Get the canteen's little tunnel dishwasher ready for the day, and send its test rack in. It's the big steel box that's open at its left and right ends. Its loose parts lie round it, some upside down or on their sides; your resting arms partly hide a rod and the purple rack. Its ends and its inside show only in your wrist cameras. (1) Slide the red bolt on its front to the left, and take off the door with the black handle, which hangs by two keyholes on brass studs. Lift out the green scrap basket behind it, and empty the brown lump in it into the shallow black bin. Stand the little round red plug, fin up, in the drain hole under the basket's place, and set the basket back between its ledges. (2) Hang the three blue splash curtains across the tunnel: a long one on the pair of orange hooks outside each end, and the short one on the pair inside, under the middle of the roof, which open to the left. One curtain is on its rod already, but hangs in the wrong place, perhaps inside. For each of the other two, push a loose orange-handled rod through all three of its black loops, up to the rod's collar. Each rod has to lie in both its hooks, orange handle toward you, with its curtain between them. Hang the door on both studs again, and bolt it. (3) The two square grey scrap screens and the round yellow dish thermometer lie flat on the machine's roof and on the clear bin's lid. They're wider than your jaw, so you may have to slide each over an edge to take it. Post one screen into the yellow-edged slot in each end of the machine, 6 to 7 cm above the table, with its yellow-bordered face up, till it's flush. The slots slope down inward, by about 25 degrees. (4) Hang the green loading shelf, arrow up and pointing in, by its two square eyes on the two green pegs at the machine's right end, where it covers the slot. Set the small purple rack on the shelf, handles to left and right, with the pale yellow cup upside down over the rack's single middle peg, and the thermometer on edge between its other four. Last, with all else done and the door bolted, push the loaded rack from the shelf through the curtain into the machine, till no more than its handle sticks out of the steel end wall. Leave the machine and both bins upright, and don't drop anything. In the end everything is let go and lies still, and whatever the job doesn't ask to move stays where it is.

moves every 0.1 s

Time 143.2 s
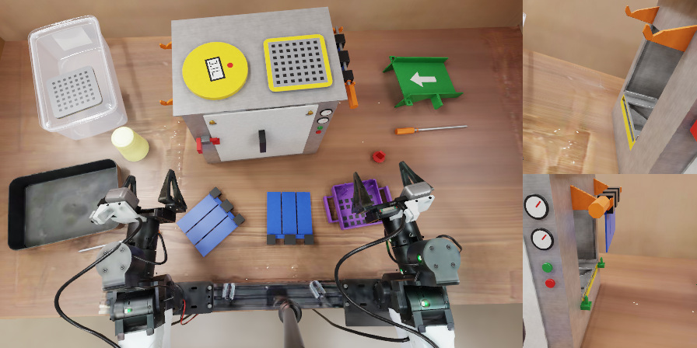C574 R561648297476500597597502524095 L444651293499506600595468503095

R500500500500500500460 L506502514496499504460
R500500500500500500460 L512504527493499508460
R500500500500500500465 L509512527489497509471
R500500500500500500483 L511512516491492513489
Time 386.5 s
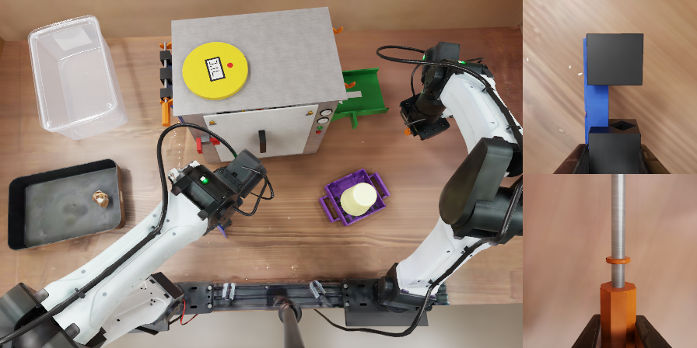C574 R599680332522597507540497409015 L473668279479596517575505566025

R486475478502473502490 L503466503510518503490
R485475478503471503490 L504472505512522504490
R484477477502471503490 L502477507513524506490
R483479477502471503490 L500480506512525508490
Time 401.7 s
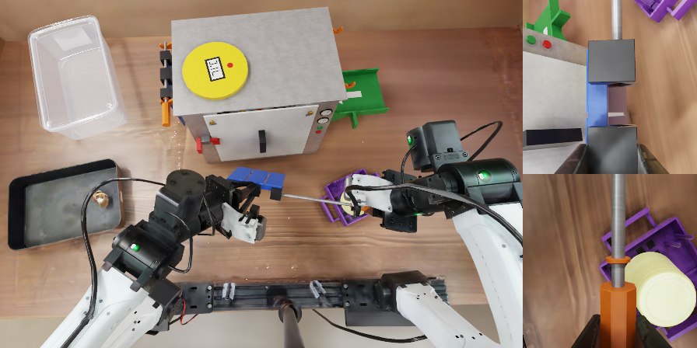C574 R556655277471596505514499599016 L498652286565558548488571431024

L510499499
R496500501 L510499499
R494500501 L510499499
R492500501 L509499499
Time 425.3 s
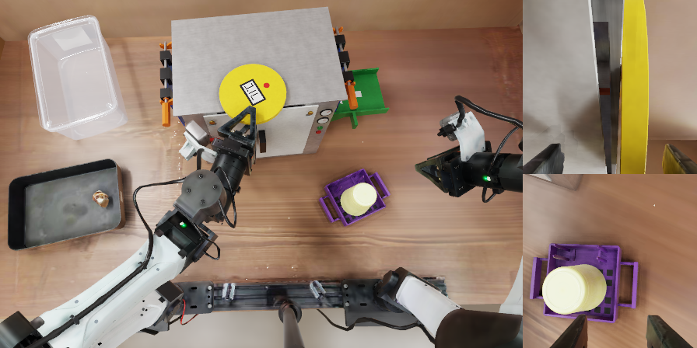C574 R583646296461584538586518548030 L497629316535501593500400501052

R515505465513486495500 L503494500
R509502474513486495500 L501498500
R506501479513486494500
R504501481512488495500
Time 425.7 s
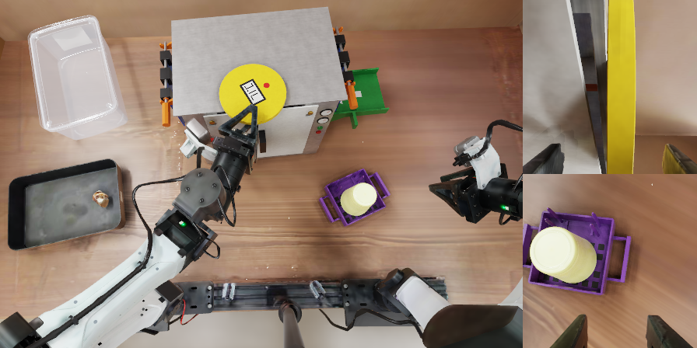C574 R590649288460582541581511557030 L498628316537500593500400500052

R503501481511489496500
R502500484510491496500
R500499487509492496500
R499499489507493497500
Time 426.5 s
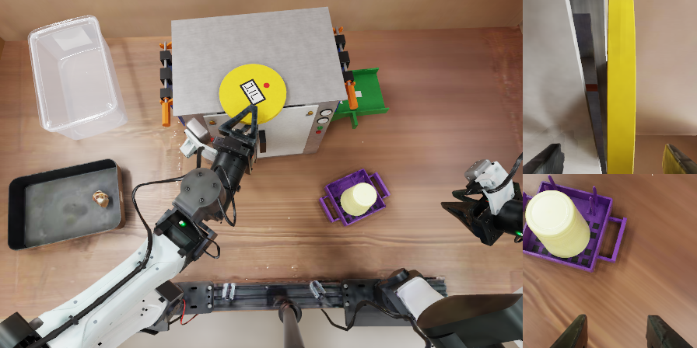C574 R595650281460580544575501566030 L498628316537500593500400500052

R496501494504497500500
R494500496503498501500
R493499497503499501500
R493499498
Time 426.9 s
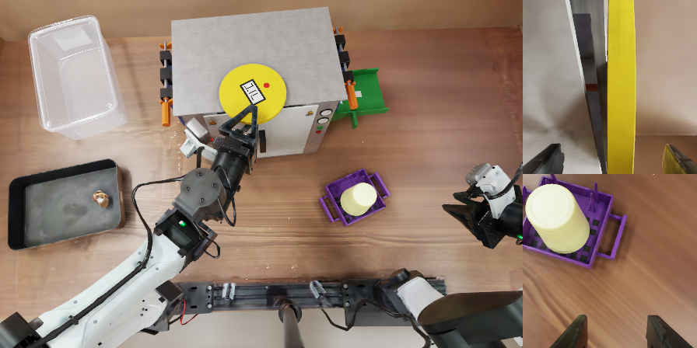C574 R595650280460580545574499568030 L498628316537500593500400500052

R493499498
R493498498
R494497499
R496497499
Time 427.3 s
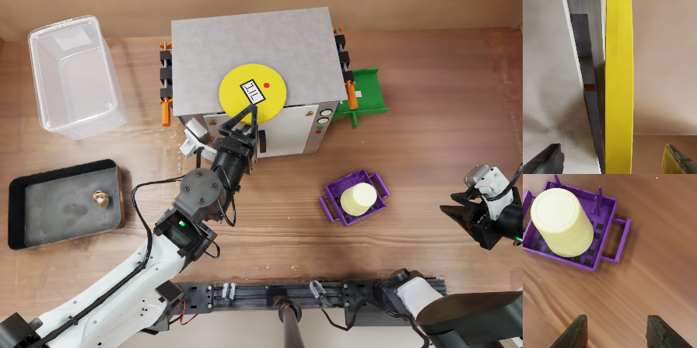C574 R594650279459579546574500568030 L498628316537500593500400500052

R498498499
hold
hold
hold
hold
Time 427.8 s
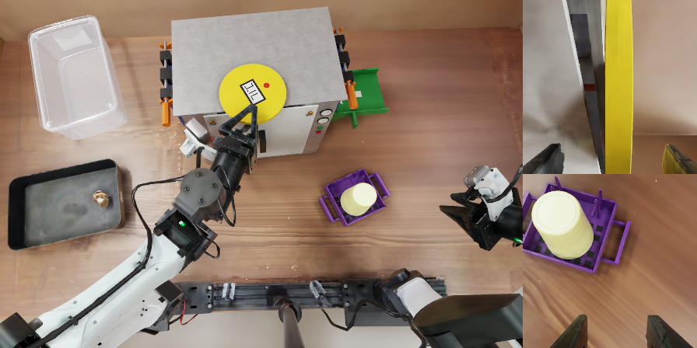C574 R594650279459578546574499567030 L498628316537500593500400500052

L500499500500500500460
L500499500500500500460
L500498500500500500469
L500499500500500500487
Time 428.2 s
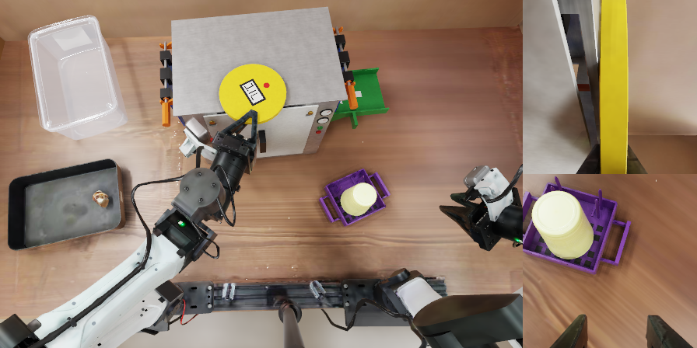C574 R594650279459578546574499567030 L498627316537500593500400500009

L501499499500500500493
L501497498500500500493
L503482493500500501493
L506467487501501502493
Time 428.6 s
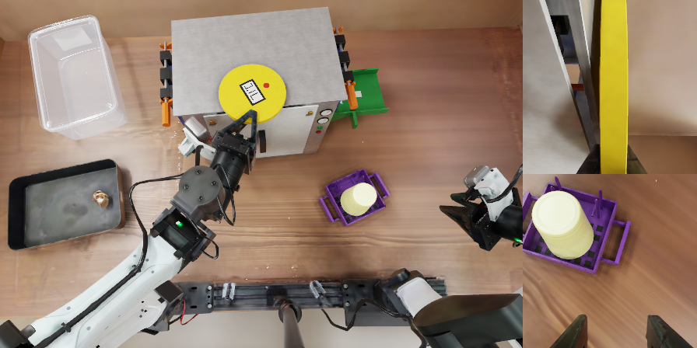C574 R594650279459578546574499567030 L498626315537504593503400503009

L517461486504506507493
L528458487508511511493
L533465489509515515493
L536473489508517518493
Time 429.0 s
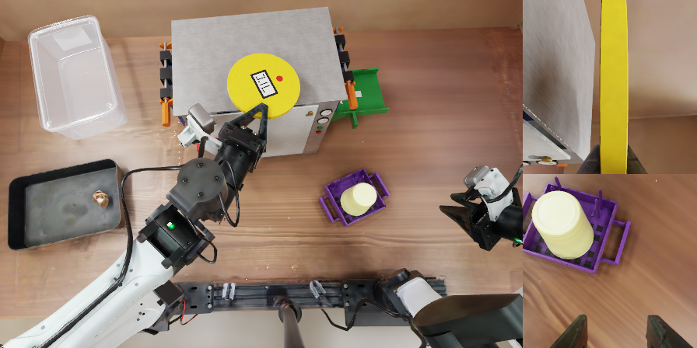C574 R594650279459578546574499567030 L504615313544506590515401499009

L539480488508518520493
L541485488508519520493
L539488488509519521493
L538490488509520521493
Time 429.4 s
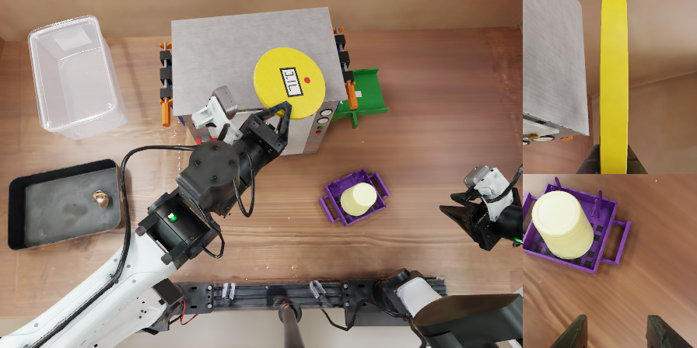C574 R594650279459578546574499567030 L513611311556513582535407491009

L537492488509520520493
L537493488509520520493
L537497488509520520493
L536498488509520520493
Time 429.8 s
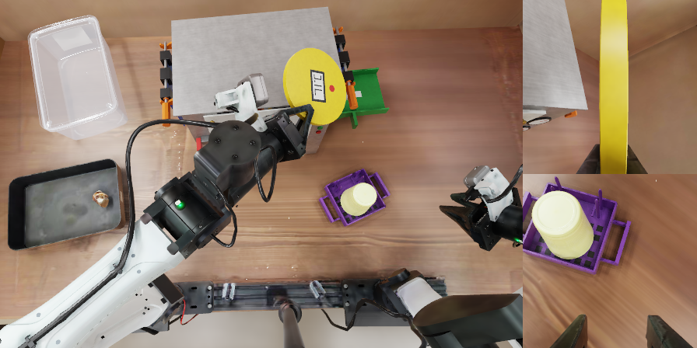C574 R594650279459578546574499567030 L522611309565524572553418479009

L534502489509520519493
L533503489510520519493
L532507489509520519493
L531509489509521519493
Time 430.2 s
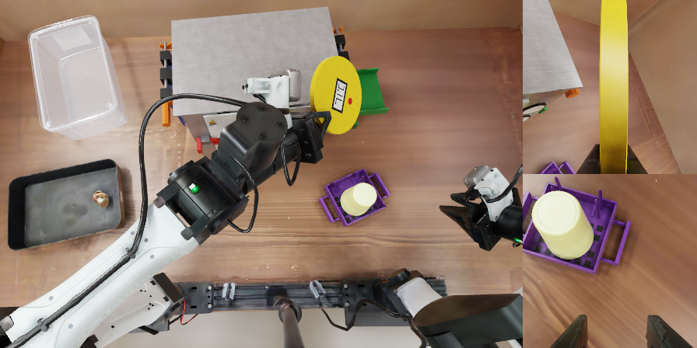C574 R594650279459578546574499567030 L529614307570536562565432466009

L530511490509521519493
L529512490509521518493
L529514490509521518493
L527516490508521518493
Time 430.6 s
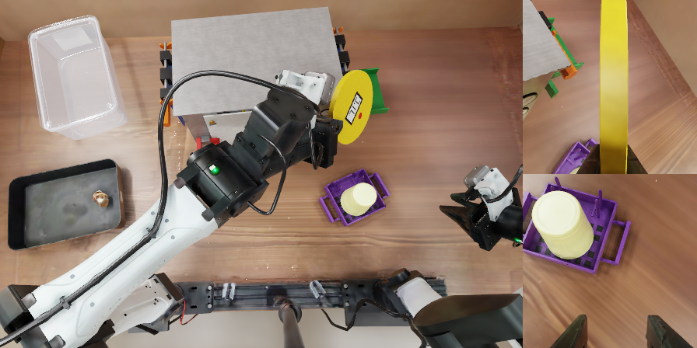C574 R594650279459578546574499567030 L535620306571549550570448451009

L526519490508521518493
L525520490508521518493
L524522490508521518493
L523523490508521518493
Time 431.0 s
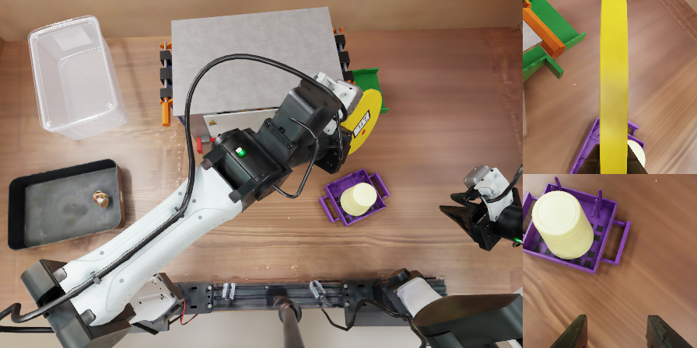C574 R594650279459578546574499567030 L540627305567562540569466436009

L522524491507521518493
L520525492507521518493
L519526492507521517493
L518527491507521517493
